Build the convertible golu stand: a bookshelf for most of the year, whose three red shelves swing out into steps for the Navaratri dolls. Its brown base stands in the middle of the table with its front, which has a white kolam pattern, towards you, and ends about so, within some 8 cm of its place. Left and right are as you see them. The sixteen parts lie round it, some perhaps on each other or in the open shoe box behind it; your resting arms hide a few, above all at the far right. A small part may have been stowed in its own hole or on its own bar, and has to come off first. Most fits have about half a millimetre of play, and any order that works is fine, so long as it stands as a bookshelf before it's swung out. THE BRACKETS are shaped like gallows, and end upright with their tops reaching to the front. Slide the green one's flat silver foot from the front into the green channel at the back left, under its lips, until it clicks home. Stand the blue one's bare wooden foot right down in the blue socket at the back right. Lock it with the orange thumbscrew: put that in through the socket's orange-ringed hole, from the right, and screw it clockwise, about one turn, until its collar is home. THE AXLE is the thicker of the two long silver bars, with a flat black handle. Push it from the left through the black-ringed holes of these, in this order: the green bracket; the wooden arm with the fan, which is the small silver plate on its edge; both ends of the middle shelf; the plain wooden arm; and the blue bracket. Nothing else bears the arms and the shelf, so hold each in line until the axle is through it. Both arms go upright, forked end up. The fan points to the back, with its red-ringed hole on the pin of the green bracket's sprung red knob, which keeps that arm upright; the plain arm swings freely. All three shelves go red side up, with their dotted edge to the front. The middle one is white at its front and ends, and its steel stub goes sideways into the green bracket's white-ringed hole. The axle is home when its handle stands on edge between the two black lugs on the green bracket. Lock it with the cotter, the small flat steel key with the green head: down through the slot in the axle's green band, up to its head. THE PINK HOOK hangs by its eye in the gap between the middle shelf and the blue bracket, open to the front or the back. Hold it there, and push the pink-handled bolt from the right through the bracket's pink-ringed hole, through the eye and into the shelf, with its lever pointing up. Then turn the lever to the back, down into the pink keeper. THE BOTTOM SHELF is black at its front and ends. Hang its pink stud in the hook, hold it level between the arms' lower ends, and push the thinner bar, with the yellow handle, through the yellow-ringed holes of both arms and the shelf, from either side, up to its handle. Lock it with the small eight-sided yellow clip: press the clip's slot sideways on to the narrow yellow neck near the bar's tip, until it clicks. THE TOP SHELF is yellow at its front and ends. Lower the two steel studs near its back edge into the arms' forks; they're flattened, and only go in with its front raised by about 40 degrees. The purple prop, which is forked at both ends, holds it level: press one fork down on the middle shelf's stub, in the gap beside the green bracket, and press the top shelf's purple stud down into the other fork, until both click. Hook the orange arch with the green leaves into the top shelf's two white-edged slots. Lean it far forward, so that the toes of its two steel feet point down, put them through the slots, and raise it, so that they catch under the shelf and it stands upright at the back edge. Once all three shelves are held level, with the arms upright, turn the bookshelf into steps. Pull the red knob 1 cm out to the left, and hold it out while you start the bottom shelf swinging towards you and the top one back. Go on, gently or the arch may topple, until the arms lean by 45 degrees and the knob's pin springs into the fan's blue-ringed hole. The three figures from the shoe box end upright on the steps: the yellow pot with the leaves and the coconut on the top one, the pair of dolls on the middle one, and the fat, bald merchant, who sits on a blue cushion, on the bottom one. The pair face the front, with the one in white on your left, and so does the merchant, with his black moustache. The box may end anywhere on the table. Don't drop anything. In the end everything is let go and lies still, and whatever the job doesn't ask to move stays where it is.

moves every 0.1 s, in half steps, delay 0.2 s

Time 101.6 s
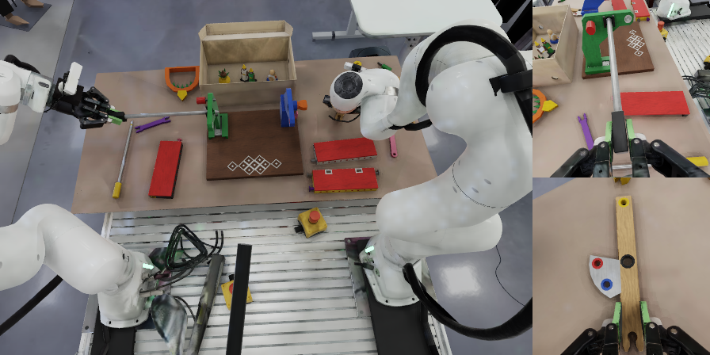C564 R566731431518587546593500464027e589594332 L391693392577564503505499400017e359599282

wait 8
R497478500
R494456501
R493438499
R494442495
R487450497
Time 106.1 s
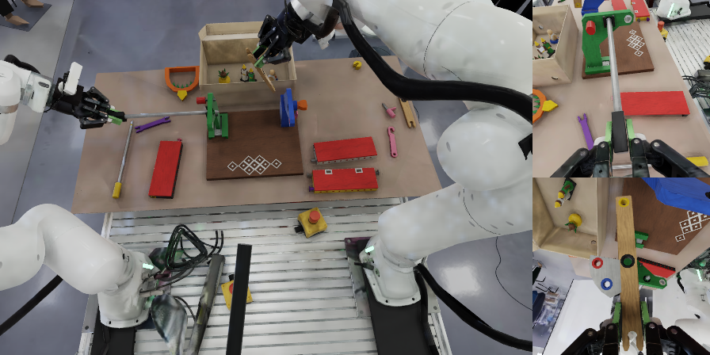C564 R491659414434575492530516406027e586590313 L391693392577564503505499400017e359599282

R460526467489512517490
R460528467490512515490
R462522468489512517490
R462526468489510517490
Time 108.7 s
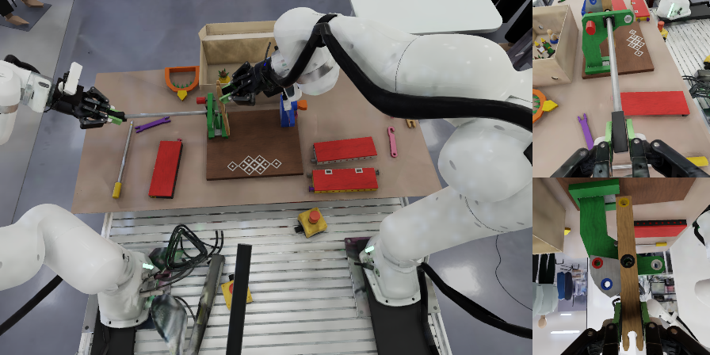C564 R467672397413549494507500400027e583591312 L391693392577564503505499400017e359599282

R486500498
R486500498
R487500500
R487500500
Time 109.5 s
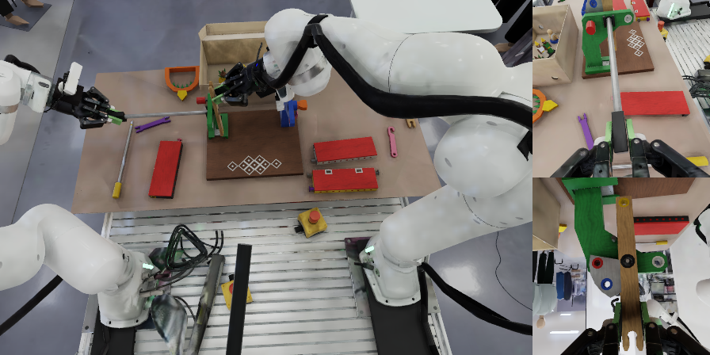C564 R463672396413549494507500400027e582591314 L391693392577564503505499400017e359599282

R493500499
hold
hold
hold
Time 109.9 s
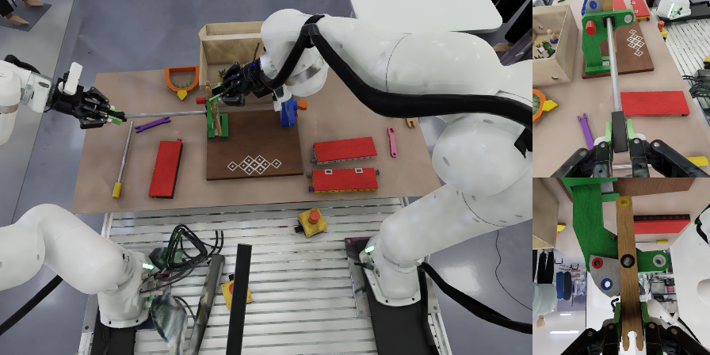C564 R461672396413549494507500400027e581591315 L391693392577564503505499400017e359599282

hold
R500498500
R500498500500500500514
R500498500500500500512
R500498500500500500512
R500500500500500500505
hold
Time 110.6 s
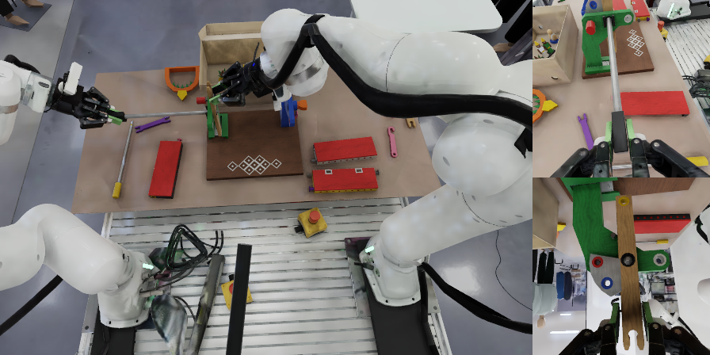C564 R461672396413549494507500400036e581591315 L391693392577564503505499400017e359599282

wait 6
R526486501
R550474503
R574474499500500497500
R575488495499498494500
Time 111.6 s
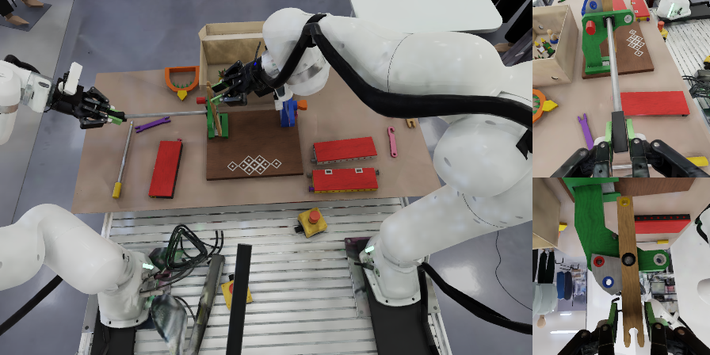C564 R464670397413549495506500400038e582591313 L391693392577564503505499400017e359599282

R560498493499498494500
R560500493499498494507
R566506493501500490507
R573508491501500490506
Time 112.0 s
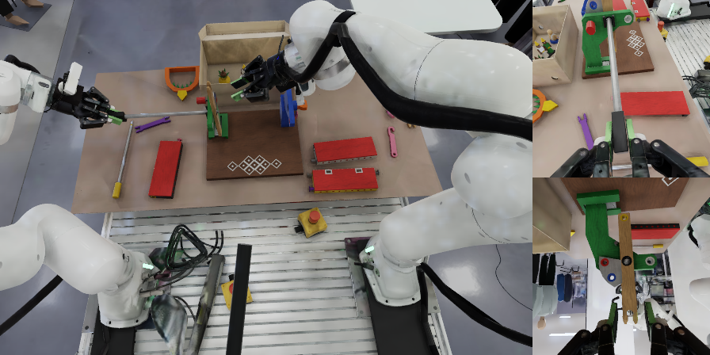C564 R478668397414551494507501400039e587590304 L391693392577564503505499400017e359599282

R573504491501498490500
R573506491499498492500
R572506492501500490500
R570508491501500490508
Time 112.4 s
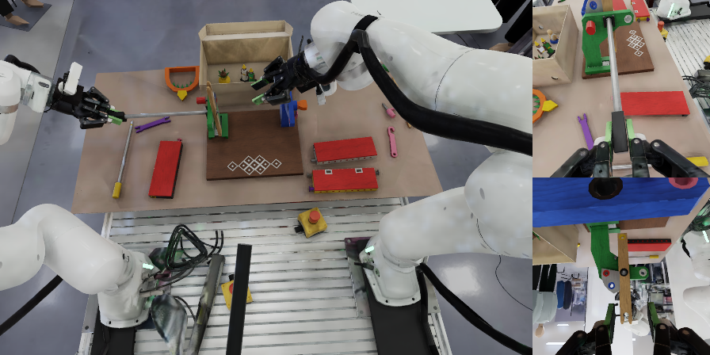C564 R492669395418557494508501400045e591590297 L391693392577564503505499400017e359599282

R570510491501498490508
R572510492499498492506
R570516494501498490504
R569522492501498490500
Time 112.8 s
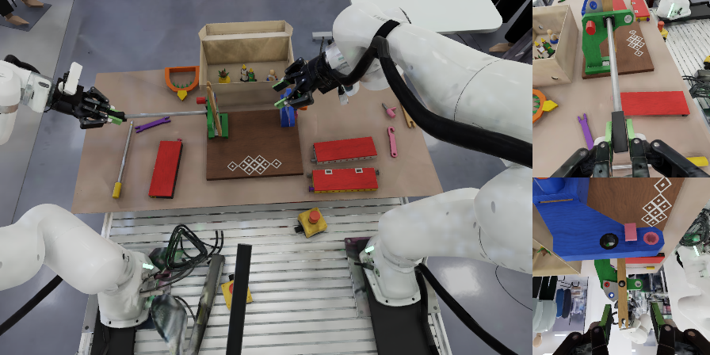C564 R507671394422562494508501400054e594591291 L391693392577564503505499400017e359599282

R566526493501500490500
R563534493502500491505
R559540492502498491505
R556542492501498490500
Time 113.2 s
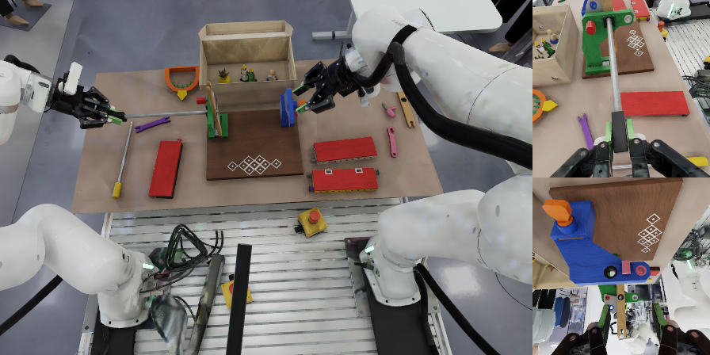C564 R521676393427568494509501400058e595592287 L391693392577564503505499400017e359599282

R557544498501500490500
R552548497501500490500
R551552495502498491500
R552552497502498491508
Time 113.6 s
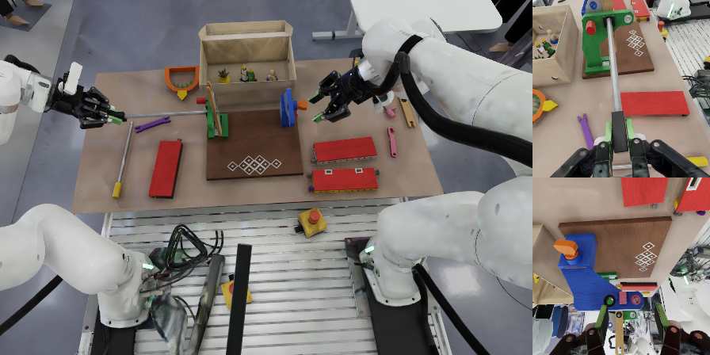C564 R532685391431572494510501400063e595592286 L391693392577564503505499400017e359599282

R551552498501500490508
R552552497501500490507
R549550497501498490500
R552550500502498491500
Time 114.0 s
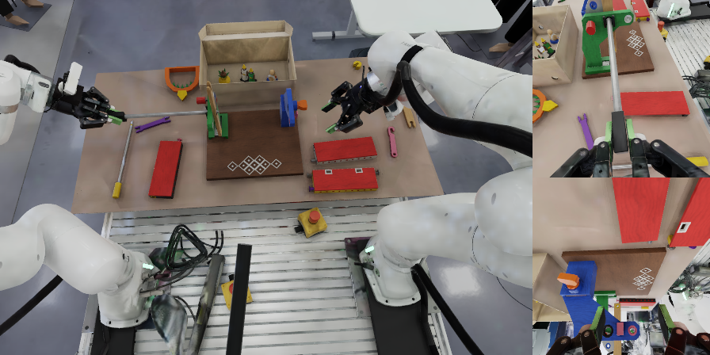C564 R543695390436577494511501401071e595592287 L391693392577564503505499400017e359599282

R552552500502500491500
R552554497501500490508
R551552495501498490508
R547546500501498493506
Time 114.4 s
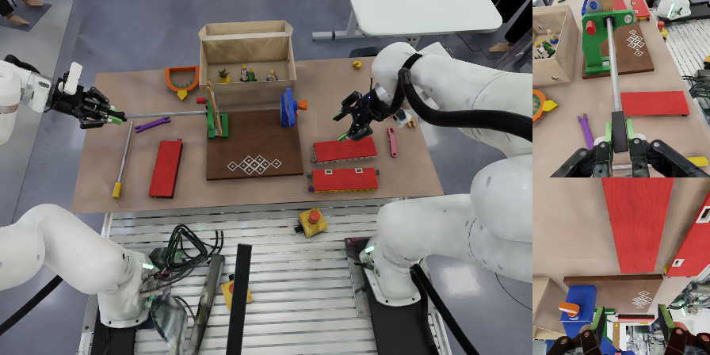C564 R553706389441581494511501401072e594591290 L391693392577564503505499400017e359599282

R531530500501500496500
R524524499501500496500
R523522498501500493500
R527526499
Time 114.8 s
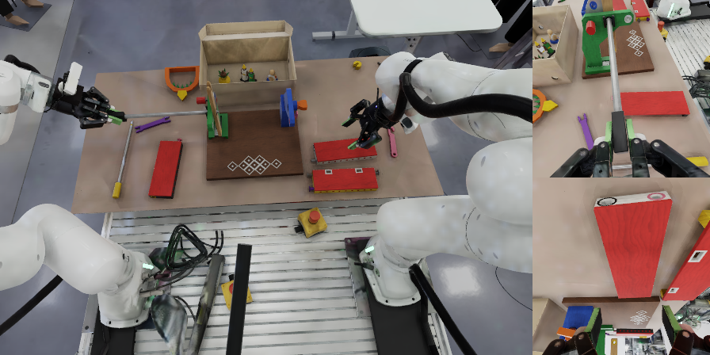C564 R561714389445583494512501401079e594591295 L391693392577564503505499400017e359599282

R523522501
R516516503500500497500
R512512502
R512510502
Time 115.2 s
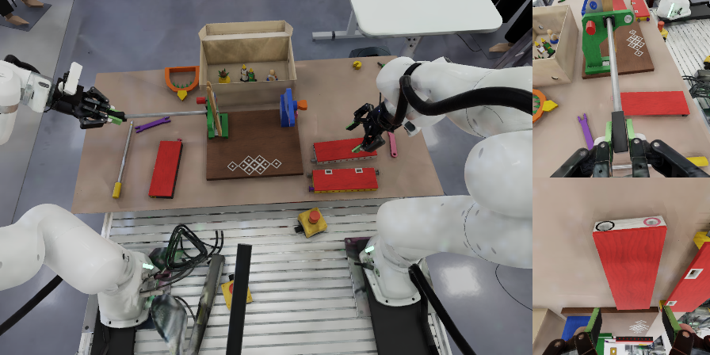C564 R565718388447585494512501401079e594590297 L391693392577564503505499400017e359599282

R513512500500500497500
R514514502
R511512499
R507506501
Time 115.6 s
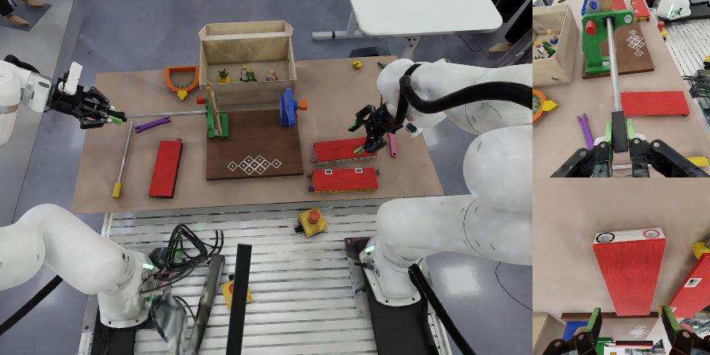C564 R567720388449586494512500401079e594590298 L391693392577564503505499400017e359599282

R504502501
hold
hold
R492520501501500498500
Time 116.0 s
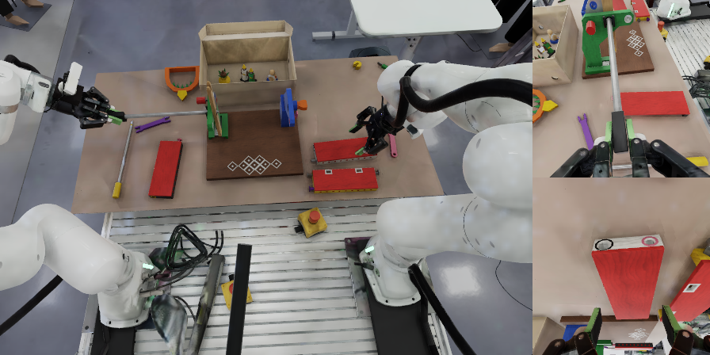C564 R568721388449586494512500401079e594590300 L391693392577564503505499400017e359599282

R482536500
R478540498
R484528500501500498500
R489518501
R487520500
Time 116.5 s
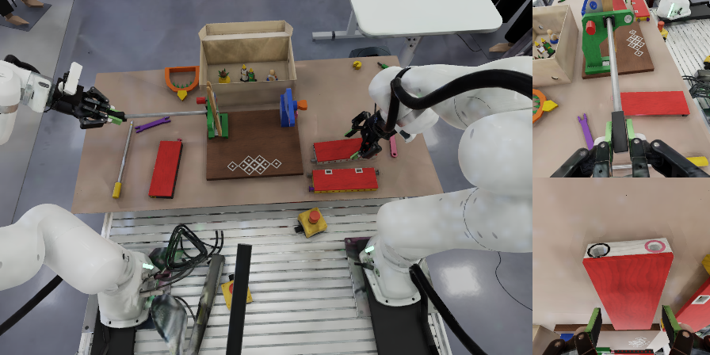C564 R565727387450586494513500401079e593590305 L391693392577564503505499400017e359599282

R490520499
R494510501
R493508502
R492510501
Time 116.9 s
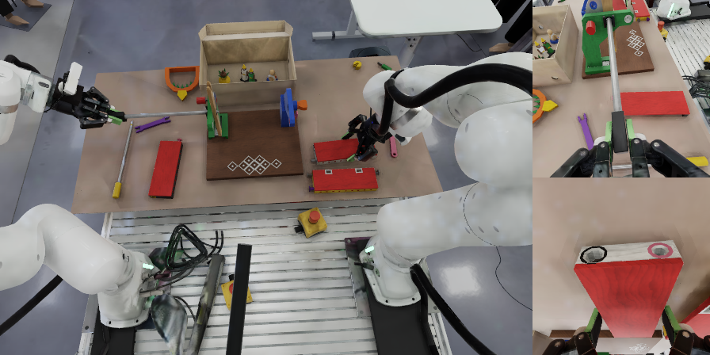C564 R564731387450587494513501401079e593590308 L391693392577564503505499400017e359599282

R492514501
R492514501
R495508503500502500460
R496504502500500500460
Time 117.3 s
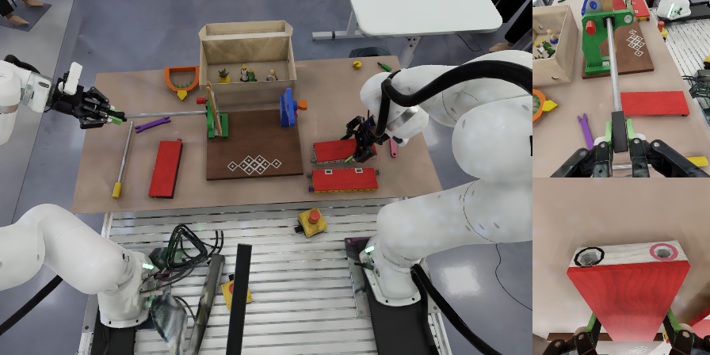C564 R562733387450587494513501401079e592590310 L391693392577564503505499400017e359599282

R499500502500500500460
R499498502500500500460
R499498502500500500460
R499498502500500500460
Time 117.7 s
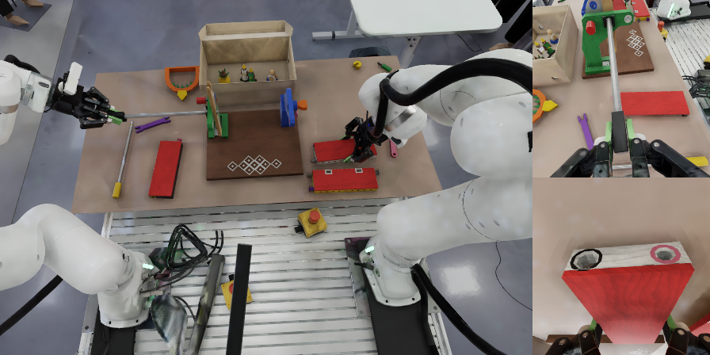C564 R562734387450587494513501401073e592590311 L391693392577564503505499400017e359599282

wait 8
R498454499
R497410497
R500378497
R504388493497502500490
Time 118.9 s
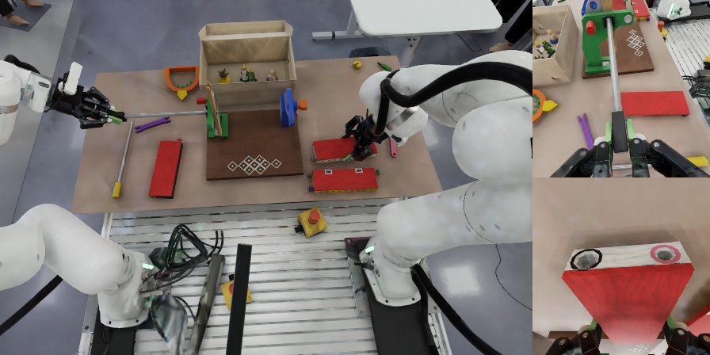C564 R561728388450587494513501401073e592590307 L391693392577564503505499400017e359599282

R504398495
R500392500
R500388497500502500490
R500390497
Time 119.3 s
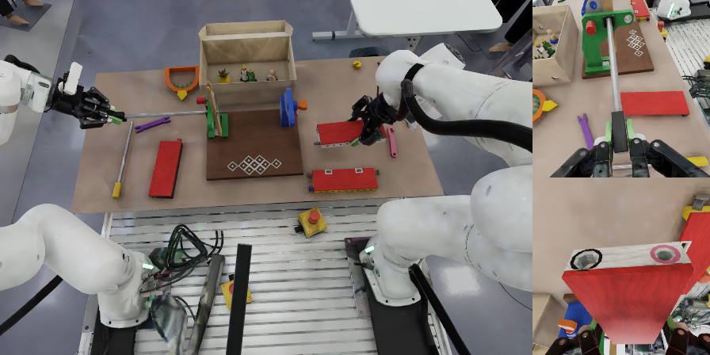C564 R561704387450586494512500401073e594593284 L391693392577564503505499400017e359599282

R487396500
R472398503500502500490
R449430505
R438458503
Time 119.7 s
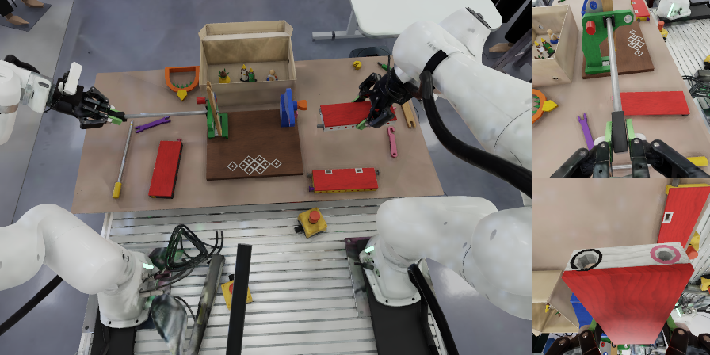C564 R560682387450586495510501401073e593597273 L391693392577564503505499400017e359599282

R432476503
R431484510
R427492509
R424502510500502500490
